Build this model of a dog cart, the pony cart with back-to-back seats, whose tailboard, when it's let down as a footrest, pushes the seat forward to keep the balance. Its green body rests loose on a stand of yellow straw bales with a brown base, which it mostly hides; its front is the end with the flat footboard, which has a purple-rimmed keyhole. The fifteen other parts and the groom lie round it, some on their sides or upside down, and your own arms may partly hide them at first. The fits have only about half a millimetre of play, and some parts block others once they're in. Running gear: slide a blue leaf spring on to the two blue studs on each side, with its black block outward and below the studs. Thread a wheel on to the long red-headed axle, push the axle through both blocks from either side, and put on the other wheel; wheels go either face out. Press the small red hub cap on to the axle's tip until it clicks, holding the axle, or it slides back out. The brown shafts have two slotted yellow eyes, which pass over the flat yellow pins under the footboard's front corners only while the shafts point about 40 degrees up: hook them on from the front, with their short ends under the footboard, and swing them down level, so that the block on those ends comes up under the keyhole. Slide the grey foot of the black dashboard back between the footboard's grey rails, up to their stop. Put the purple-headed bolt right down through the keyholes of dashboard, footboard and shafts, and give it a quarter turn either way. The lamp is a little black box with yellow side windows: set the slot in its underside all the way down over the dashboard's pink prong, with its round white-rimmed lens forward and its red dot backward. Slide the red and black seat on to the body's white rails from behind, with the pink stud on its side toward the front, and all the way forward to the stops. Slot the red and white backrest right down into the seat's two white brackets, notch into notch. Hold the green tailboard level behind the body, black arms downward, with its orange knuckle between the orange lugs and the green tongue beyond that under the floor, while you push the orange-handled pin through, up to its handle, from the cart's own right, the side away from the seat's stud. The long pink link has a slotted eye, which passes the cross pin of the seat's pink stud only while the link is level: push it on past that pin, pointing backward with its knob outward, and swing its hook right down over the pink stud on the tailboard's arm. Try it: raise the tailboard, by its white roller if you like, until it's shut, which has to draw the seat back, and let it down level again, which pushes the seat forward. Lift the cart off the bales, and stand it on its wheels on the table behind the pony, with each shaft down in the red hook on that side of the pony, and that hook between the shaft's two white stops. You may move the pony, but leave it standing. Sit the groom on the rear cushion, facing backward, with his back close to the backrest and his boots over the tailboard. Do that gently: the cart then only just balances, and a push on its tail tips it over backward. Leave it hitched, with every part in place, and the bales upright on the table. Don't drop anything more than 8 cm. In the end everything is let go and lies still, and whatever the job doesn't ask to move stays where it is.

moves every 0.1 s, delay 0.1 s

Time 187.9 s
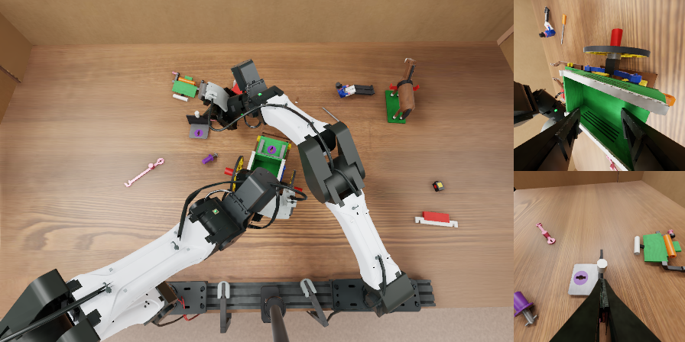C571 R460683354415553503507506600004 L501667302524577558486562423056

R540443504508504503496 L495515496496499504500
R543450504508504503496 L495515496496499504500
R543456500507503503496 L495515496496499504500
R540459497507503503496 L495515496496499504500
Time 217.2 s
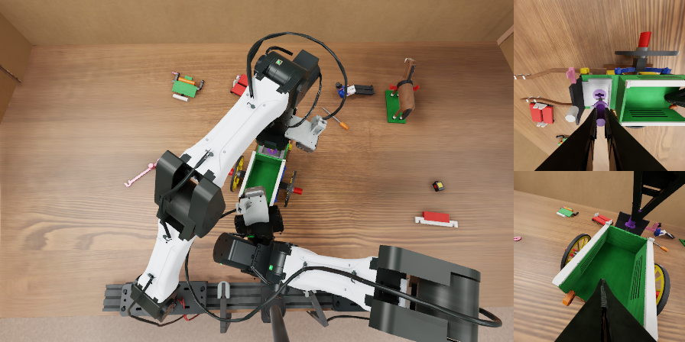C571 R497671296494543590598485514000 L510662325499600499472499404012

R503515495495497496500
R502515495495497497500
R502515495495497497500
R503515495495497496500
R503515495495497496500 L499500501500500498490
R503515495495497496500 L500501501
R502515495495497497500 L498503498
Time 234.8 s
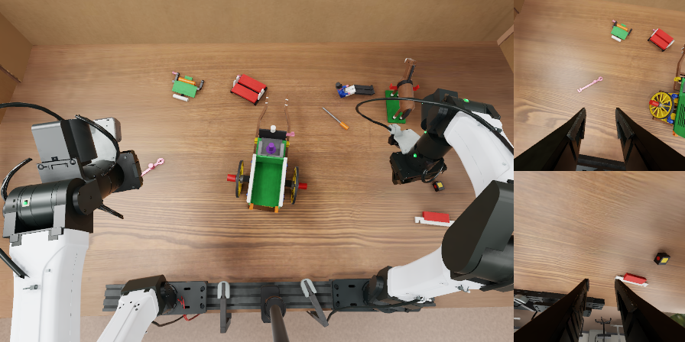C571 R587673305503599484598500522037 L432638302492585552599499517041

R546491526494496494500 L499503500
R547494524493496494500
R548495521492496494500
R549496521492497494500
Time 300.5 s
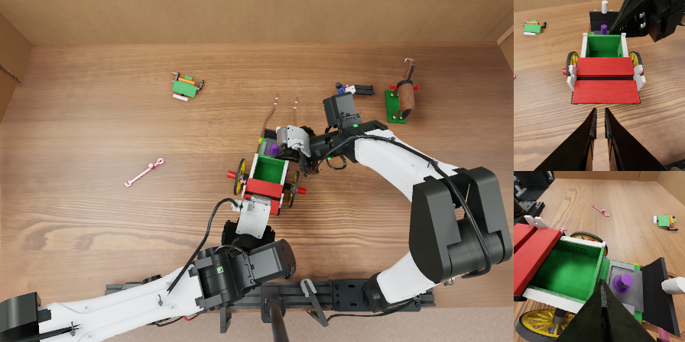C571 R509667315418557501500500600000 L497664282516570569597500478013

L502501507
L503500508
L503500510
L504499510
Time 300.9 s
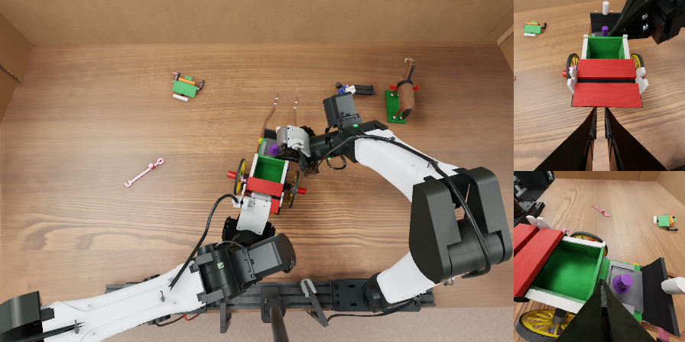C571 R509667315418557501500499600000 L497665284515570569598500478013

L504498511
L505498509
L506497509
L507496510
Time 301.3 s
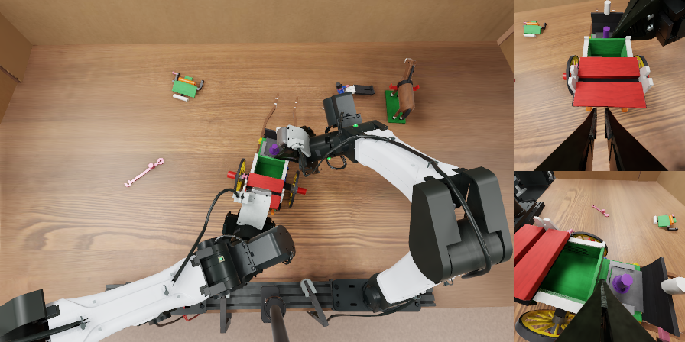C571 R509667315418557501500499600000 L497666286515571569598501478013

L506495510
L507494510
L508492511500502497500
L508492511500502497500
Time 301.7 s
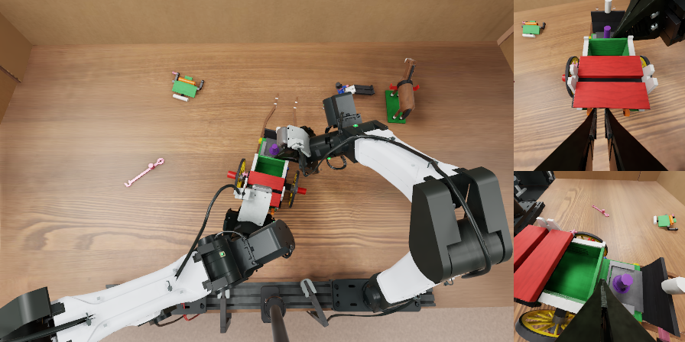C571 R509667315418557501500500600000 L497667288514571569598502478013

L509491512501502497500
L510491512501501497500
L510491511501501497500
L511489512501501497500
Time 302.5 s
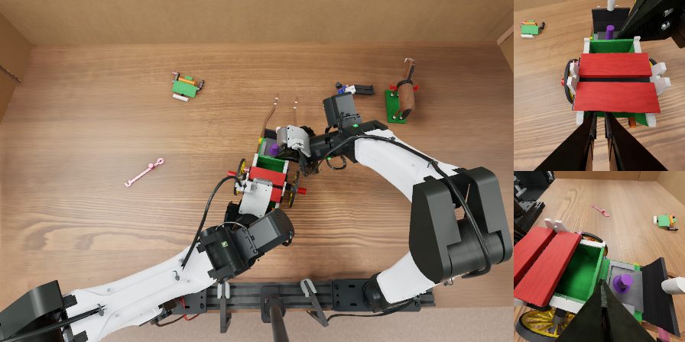C571 R509667315418557501500500600000 L497668291513572568598504478013

L513485514502502495500
L513485514501501495500
L514485515501501495500
L513485515502501495500
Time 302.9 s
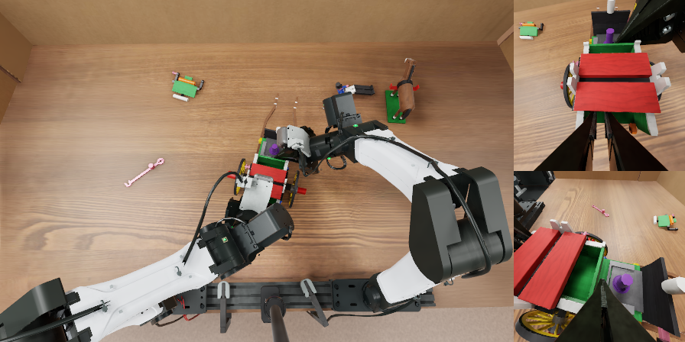C571 R509667315418557501500500600000 L497668294513572568597503478013

L513485513502502495500
L512485513502502496500
L512485512502501496500
L512484511502501495500
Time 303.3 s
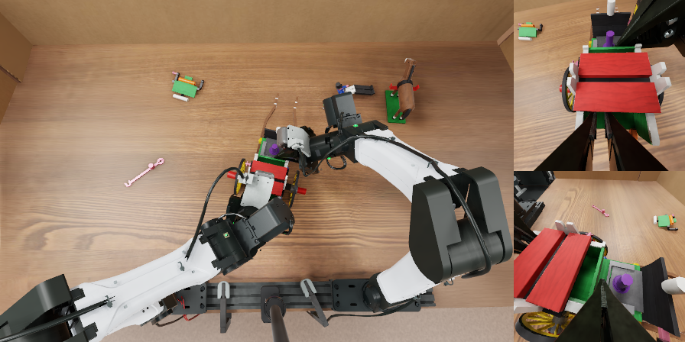C571 R509667315418557501500500600000 L498668295513573567597504478013

L512484510502501495500
L511484509502501495500
L511484509502501495500
L511485509502501495500
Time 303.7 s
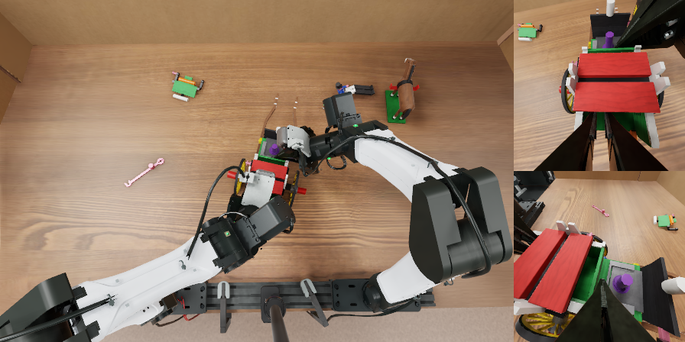C571 R509667315418557501500500600000 L498668296513573567597504478013

L509488507502501496500
L505493503
L502497501
L502497502
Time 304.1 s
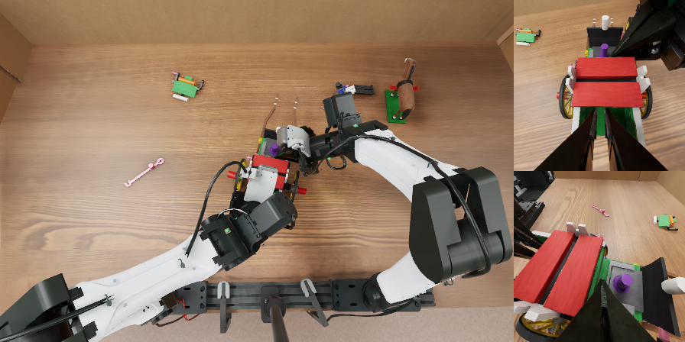C571 R509667315418557501500500600000 L500665297516571568597501477013

L501497502
L501497502
L501498501
L500498501
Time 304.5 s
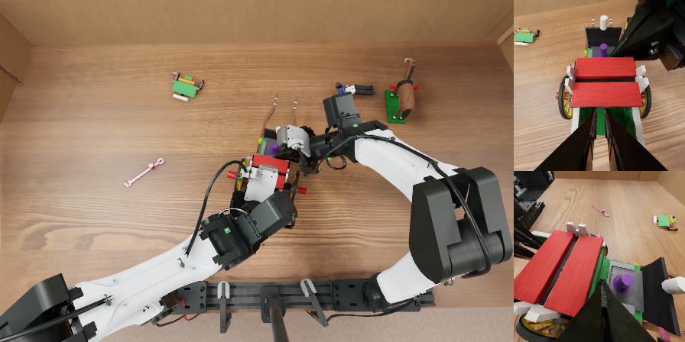C571 R509667315418557501500500600000 L501665297517571568597500476013

L500498501
L500498501
L500498501
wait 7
R501499501 L500499498
R501497502 L501499495500500500500
R502496502 L500498494
R503496503 L499497493
R503495503 L498496492
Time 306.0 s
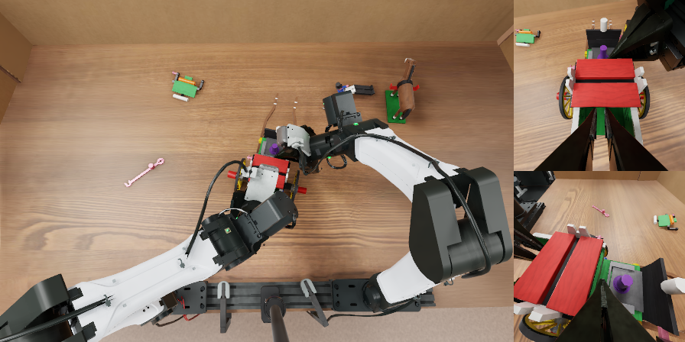C571 R509667315418558500500501600000 L501664298516571569597500477013

R504494503 L497494490
R505491503 L495491488
R506489503 L494490487
R508484503503500502500 L493484486
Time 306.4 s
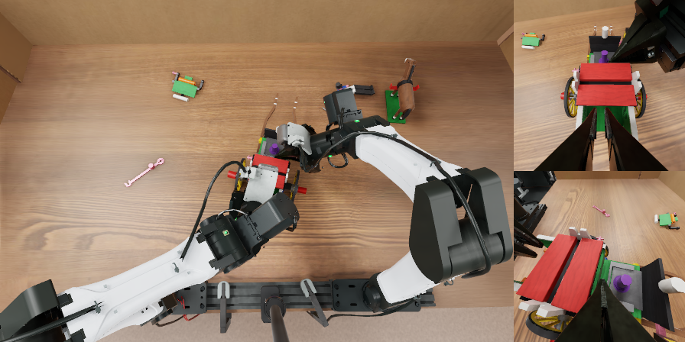C571 R510665315419558499500503600000 L500661297516570570598500478013

R509479503504500502500 L491479485498502500500
R512470503505500502500 L482474496500502499540
R513462503506501502500 L473472508501502499540
R518463503505504501540 L468484518501504501540
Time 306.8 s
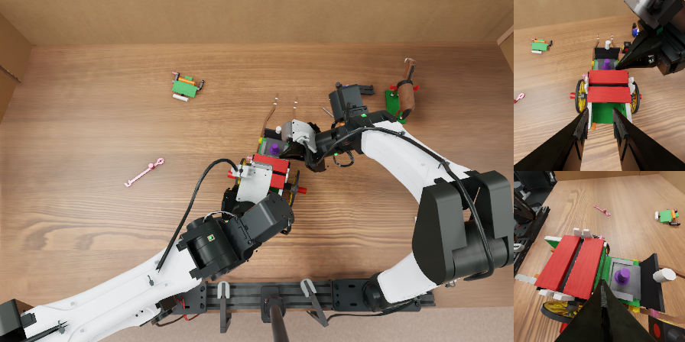C571 R513662315420559498502506600000 L496651296516568571598498479043

R522468501503506499540 L471498522501506503540
R526474499501508497540 L476510522500509504528
R519482501502506497540 L485521508497510506509
R521489501502507495536 L484531506495511507500
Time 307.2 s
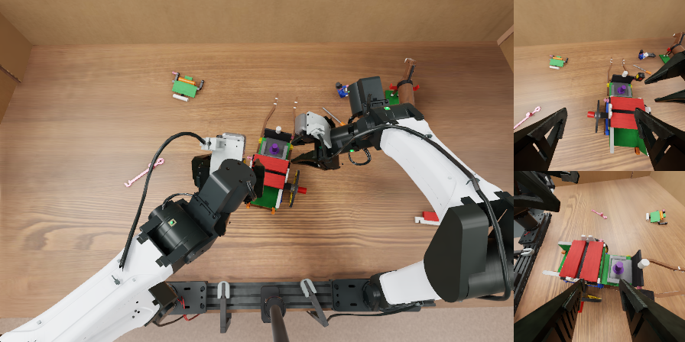C571 R518654314420560501507508599049 L487642307516561578599495484091

R524495499499509493516 L483533510496511505500
R530497498496512492500 L477534517496510505500
R523498499497510494500 L487535505494511505500
R522501498496510493500 L490539505493512505500
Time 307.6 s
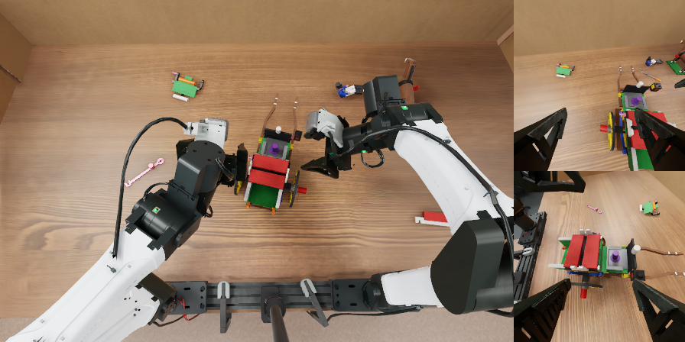C571 R525651314424565506517511598084 L478642317516556581598498483092

R524504495494511492500 L488542509494512504500
R529505494493512491500 L482544515494510504500
R523504496496509493500 L491543503492510504500
R523507495495510492500 L493542503492511503500
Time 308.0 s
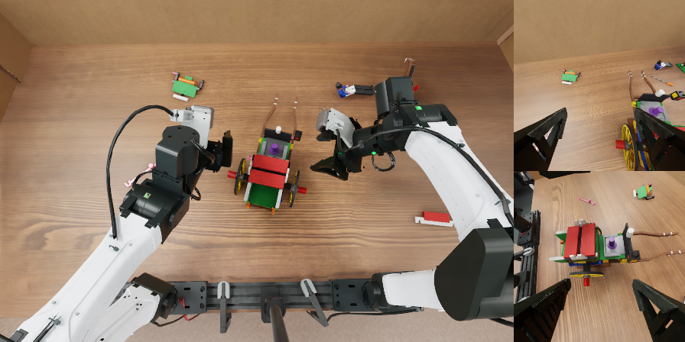C571 R531652313429570509527516595084 L470645326516553583598500481092

R525508493494511492500 L490540508495511502500
R529509491492513491500 L483544514495510501500
R523509492494509493500 L492544501492510502500
R523511491493509493500 L495544500492511501500
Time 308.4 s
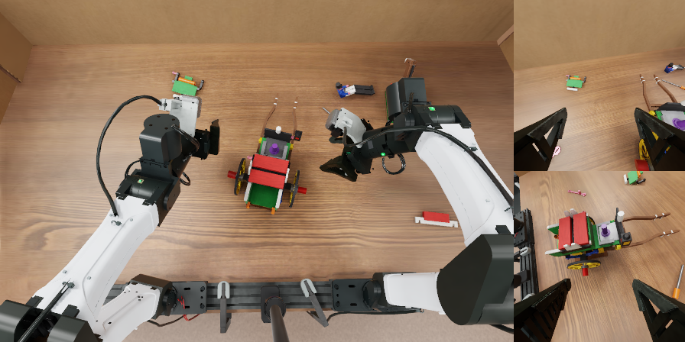C571 R537652313434575511536518591084 L464647334516550585598501480092

R525512490492510492500 L493540506495511500500
R529513489490512491500 L485544512495510500500
R522511491493510493500 L494541502493510500500
R523510491493510492500 L496536504495511499500
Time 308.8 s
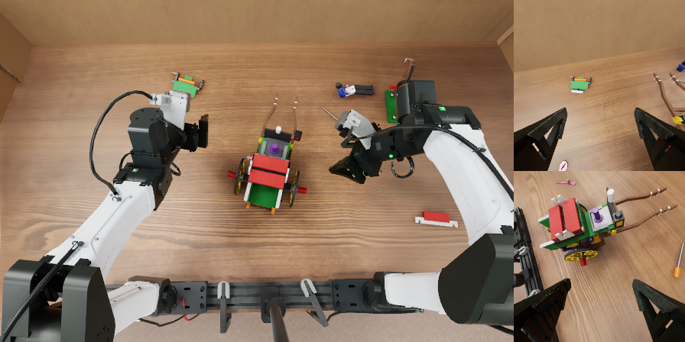C571 R544655312441580511547523585084 L456655342517550585598503478092

R525511489491511492500 L495530510498511498500
R530512488490512491500 L488534516498510498500
R523509491493509493500 L496527508497509498500
R523509491493509492500 L498524510498510498500
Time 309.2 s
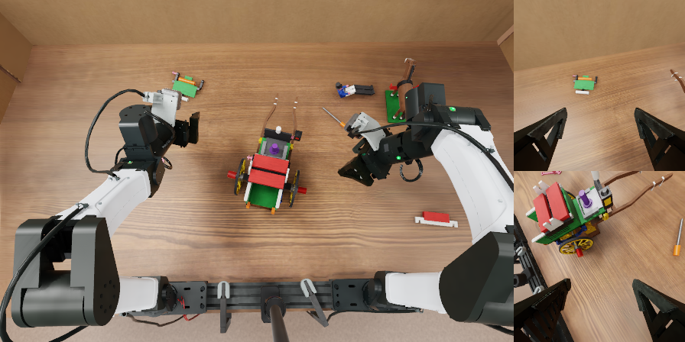C571 R550657310447584510556526579084 L450661348519548585597503477092

R525509491492510492500 L495523514500510497500
R530510490490512491500 L489528520500509497500
R523508493493509493500 L496527508498509497500
R524509495493509492500 L500527509498509498500
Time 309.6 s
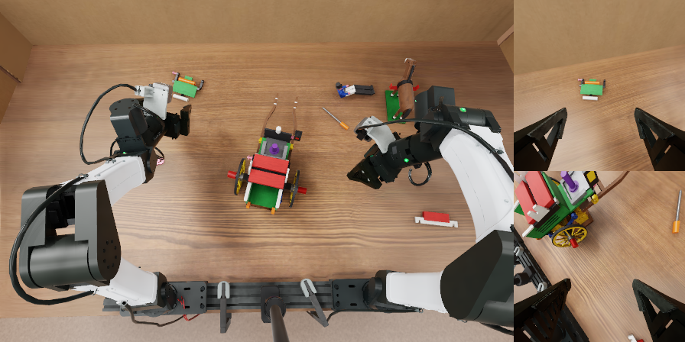C571 R557659308454588507566528570084 L442666357521545587597503475092

R526509495492510492500 L499527515500509498500
R531510494490512491500 L493532521500509497500
R525509497492509493500 L498530509497508497500
R526509496492510492500 L504531510497508497500
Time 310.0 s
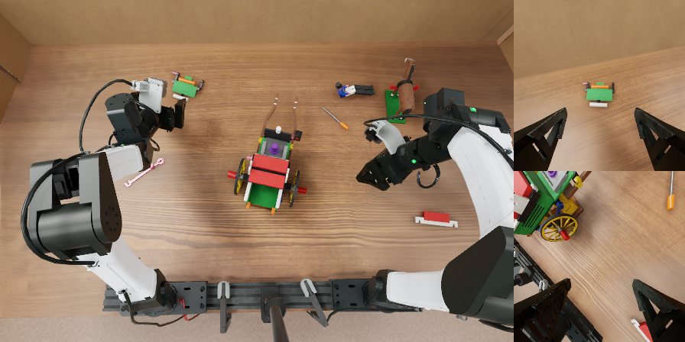C571 R563660306460592505574529561084 L437671365522542588596504474092

R529509495491511491500 L508529517499509497500
R532510494490512491500 L507534522499508497500
R538511493487514489500 L512540518496508497500
R543512491485516488500 L518538516496507497500
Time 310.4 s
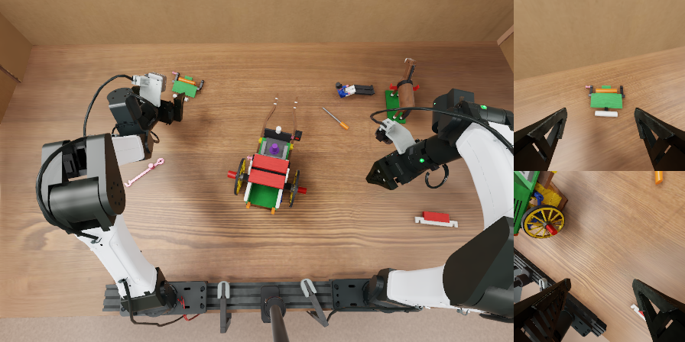C571 R570662305466594501582529550084 L435677374524539589596504472092

R549513491484517486500 L519528507496507497500
R551513489483517485500 L518521498496507497500
R552512488482516485500 L517516493496506497500
R552512487482516485500 L517516492496506497500
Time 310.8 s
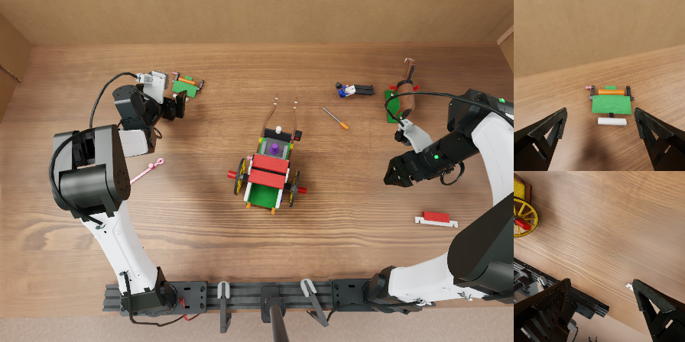C571 R583665303476597490592526530084 L434681379525539589596504471092

R539509490487511488500 L517517491495506497500
R539509488487511488500 L517518491495506497500
R542509487486511488500 L515516491495506498500
R537509489488510490500 L510513492496504498500
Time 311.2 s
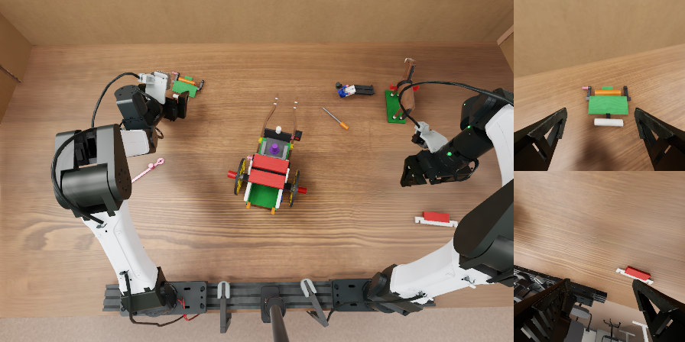C571 R595667301483596480597520514084 L437683379527539588595503469092

R539511486486510489500 L505509493497502499500
R541512485485510489500 L502507495
R537511487487509490500 L501507495
R534517483487508490500 L501507495
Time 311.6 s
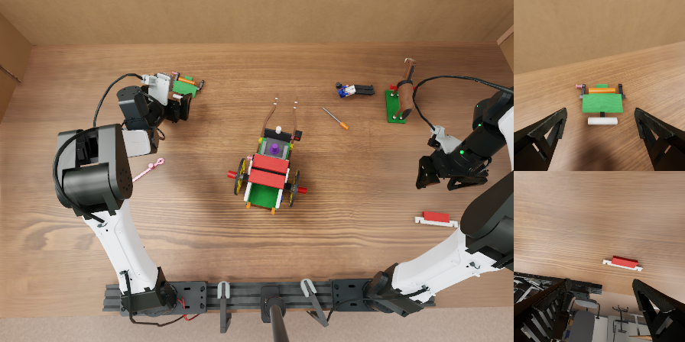C571 R606670299488595470599513501084 L438684378530540586594501466092

R529519483488507491500 L501506496
R528520483489507492500 L500503498
R526519485490506493500
R520513489493504494500
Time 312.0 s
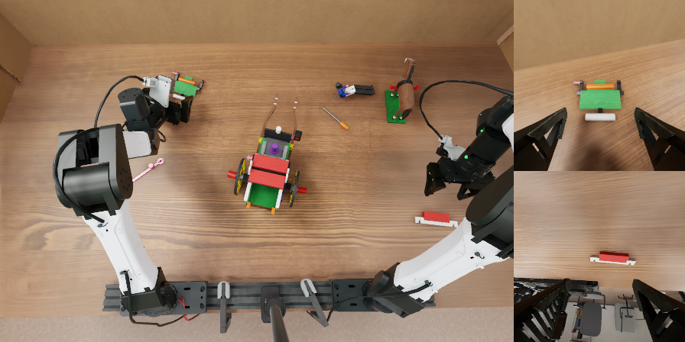C571 R613676295491592461599507492084 L439685377531541586594501466092

R515513491495502495500
R511513492497501496500
R509515490496501497500
R506516486495501498500
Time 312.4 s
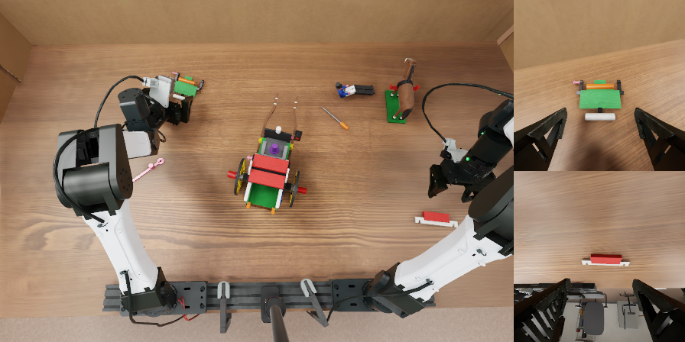C571 R617678295494592460599502489084 L439685377531542586594500466092

R503518484494500499500
R501518482493500500500
R501518482493500501500
R501516483493500501500
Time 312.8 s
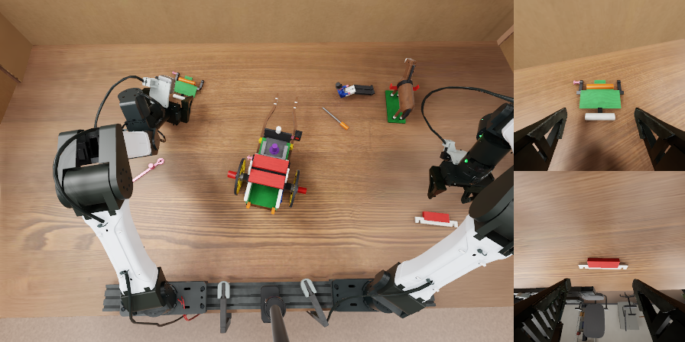C571 R617680295495592461599501489084 L439685377531542586594500466092

R501513484494500501500
R501511485494500500500
R501510485494500500500
R501510485494500500500
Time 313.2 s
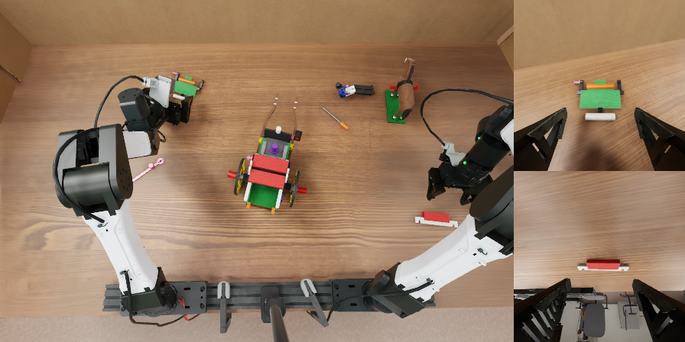C571 R618682294494592460599501488084 L439685377530542586594501466092

R501510486494500500500
R501508489495500500500
R501505493
R500502496
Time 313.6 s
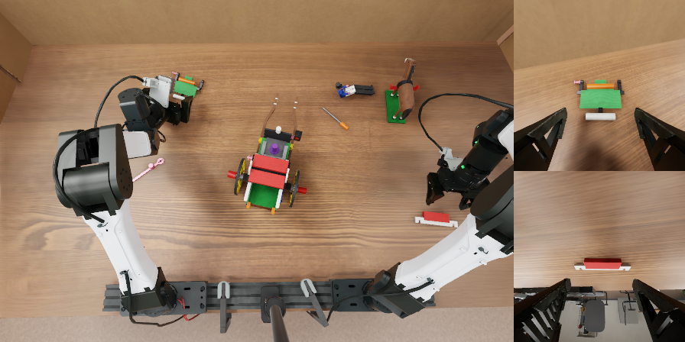C571 R618684291494590456599501488084 L439685377530542586594501467092

hold
hold
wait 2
R500506498
R500513496501499501500
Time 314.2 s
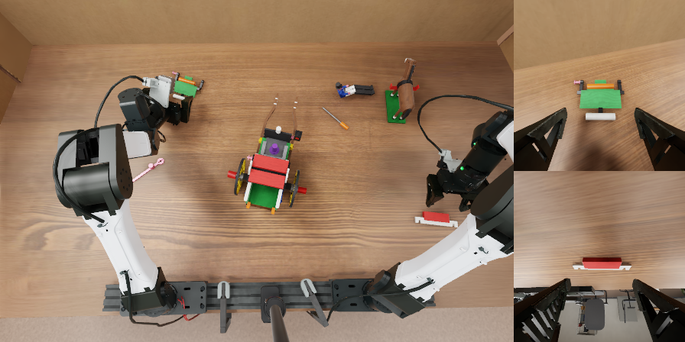C571 R618684291495589455599500488084 L439685377530542586594501467092

R499516493
R498515493
R498512494
R498508497
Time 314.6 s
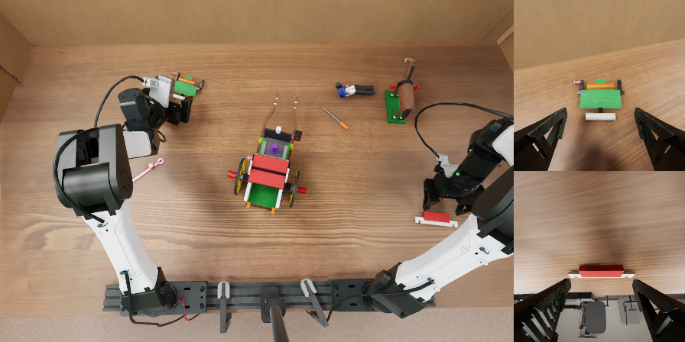C571 R618689289495590457599499487084 L439685377530542586594501466092

R499506497
R499507497
R499508496
R499509496
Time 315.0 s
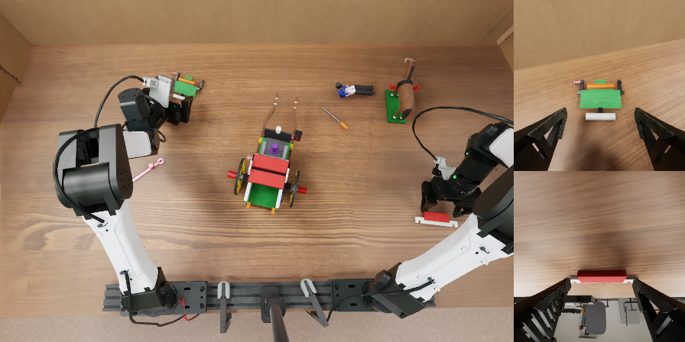C571 R618692288495590457599500487084 L439685377530542586594501466092

R499508497
R499505498
R499502498
hold
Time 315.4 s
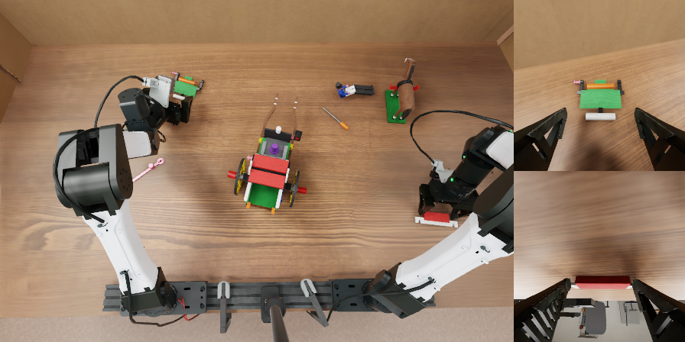C571 R617694287494590456599500487084 L439685377530542586594501466092

hold
hold
hold
R501500500500498501460
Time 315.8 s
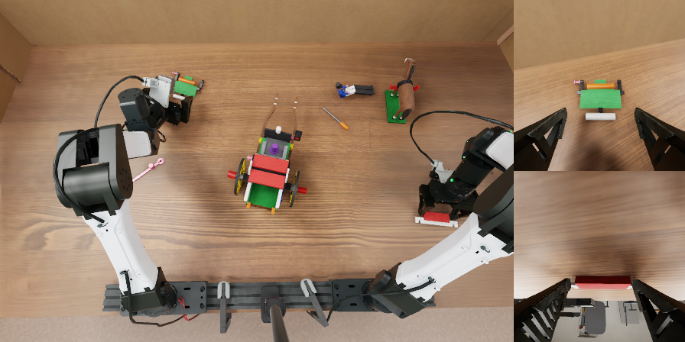C571 R617694287494590456599500488084 L439685377530542586594501466092

R500500500500499500460
R500500500500500500460
R500500500500500500460
R500500500500500500460
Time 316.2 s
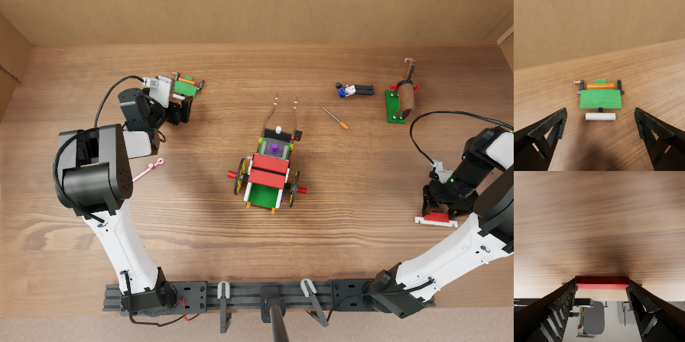C571 R618694287494590456599501489065 L439685377530542586594501466092

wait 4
R499488500
R498477500
R490462504505500499490
R485450512512500496490
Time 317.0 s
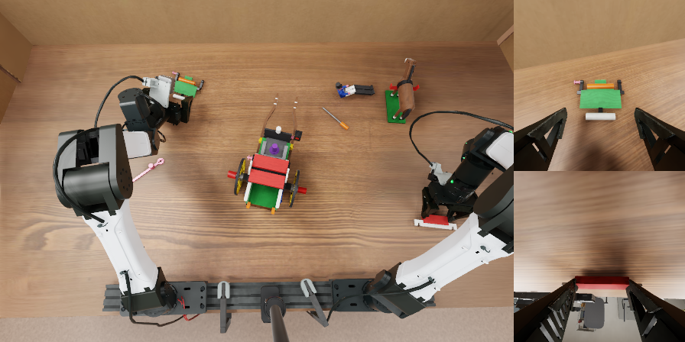C571 R616693285492588453599503489065 L439685377530542586594501466092

R476450517518500494490
R464460517519501496490
R456471515519502499490
R454478515519503499490
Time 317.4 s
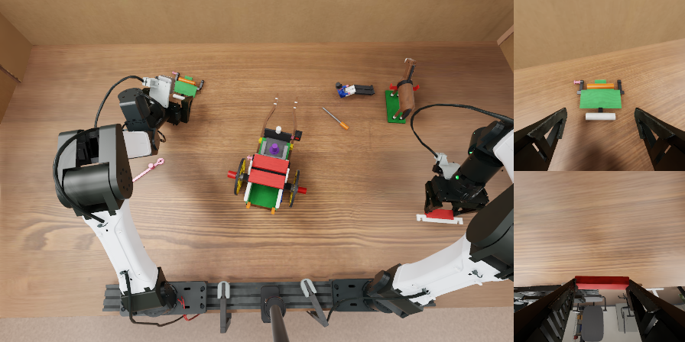C571 R610679287498593464600499491065 L439685377530542586594501466092

R452479516521504499490
R453480516521505499490
R453480515521505500490
R452481515521505501490
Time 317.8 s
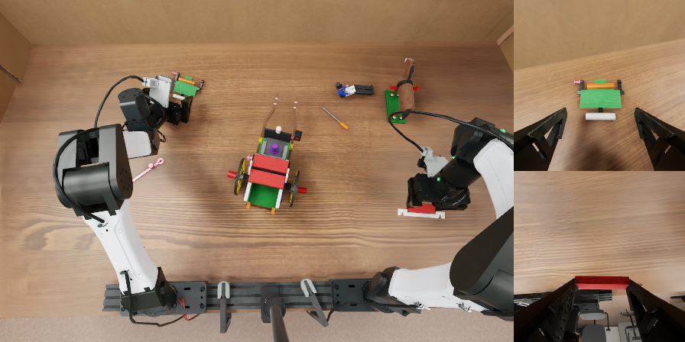C571 R596674289502598482600497491065 L439685377530542586594501466092

R453482514520505501490
R452481513520505501490
R452481512520506501490
R454481510519506501490
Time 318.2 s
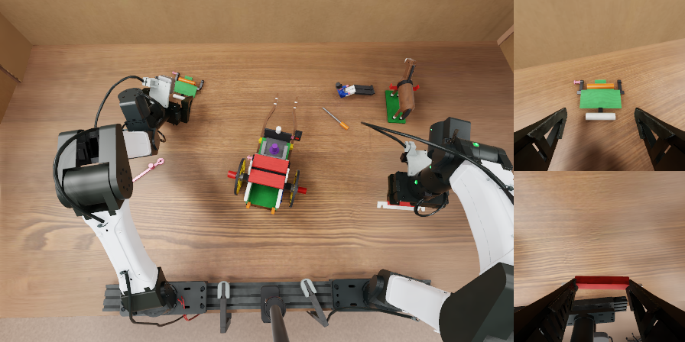C571 R583669293505600501600495491065 L439685377530542586594501466092

R455481509518507502490
R455481508518507502490
R457481508518507501490
R459480507518508500490
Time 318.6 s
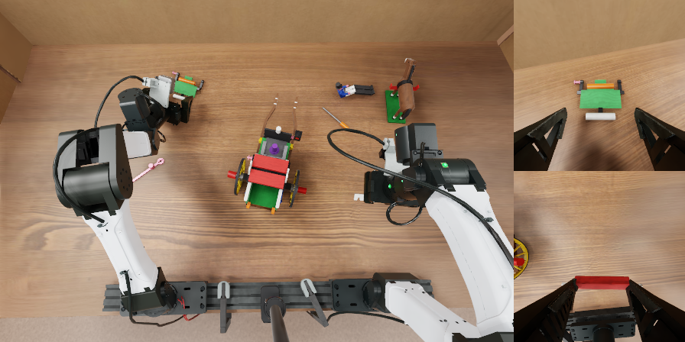C571 R570665296505598517600496491065 L439685377530542586594501466092

R461480507518509500490
R463480507519509500490
R465479507519509500490
R466478507519510499490
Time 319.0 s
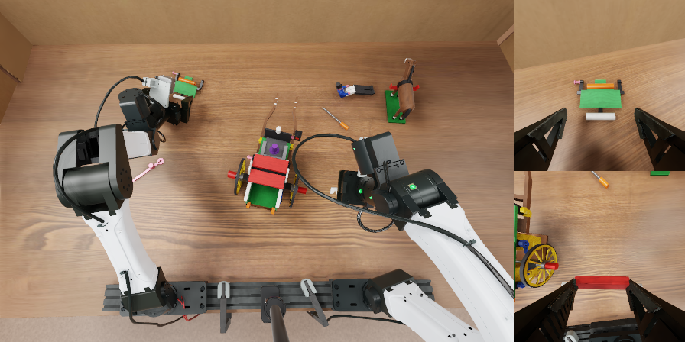C571 R553660298506593536600497491065 L439685377530542586594501466092

R466477508520510500490
R465474511521510500490
R465472513521509500490
R463468516522509501490
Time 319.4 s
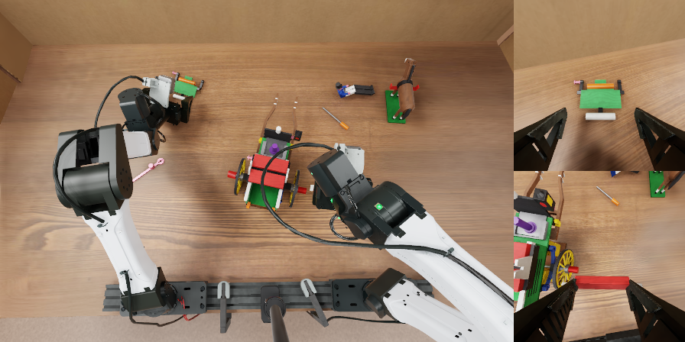C571 R541657298511587549599494489065 L439685377530542586594501466092

R461463518524509503490
R460462518525508503490
R460462516524507503490
R459463516525507503490
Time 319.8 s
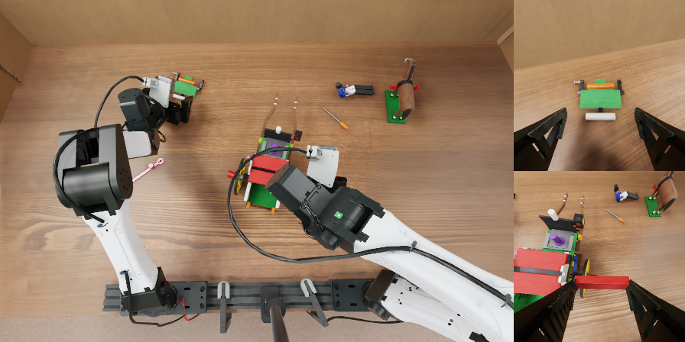C571 R528653301515576563599492486065 L439685377530542586594501466092

R458463515525507504490
R459464514524506504490
R462472513523506504490
R465480512522505504490
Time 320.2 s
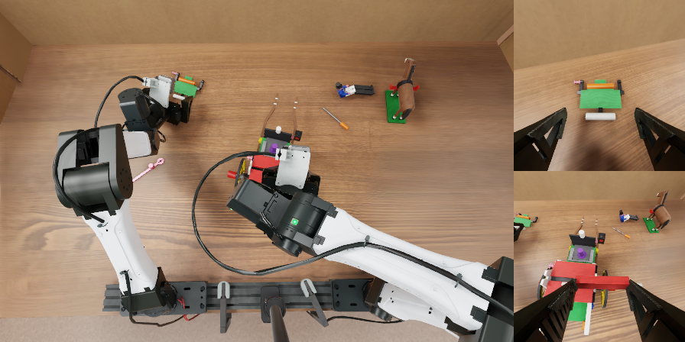C571 R516648304518563576598492483065 L439685377530542586594501466092

R470485509519504504490
R474485507517503504490
R481481506513503505490
R486484504510502506490
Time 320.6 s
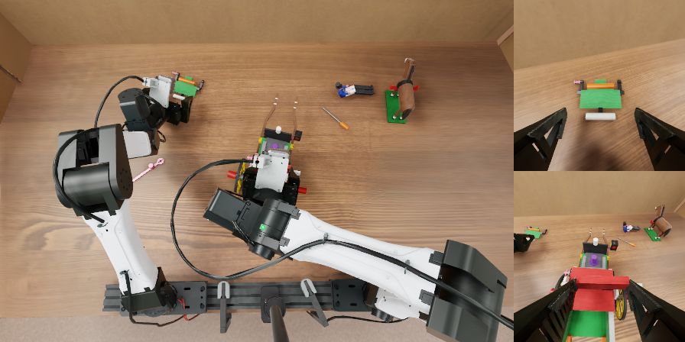C571 R508649306520553583598492481065 L439685377530542586594501466092

R489488503508502506490
R490492502507501506490
R492496500505501504490
R494498499504500503490
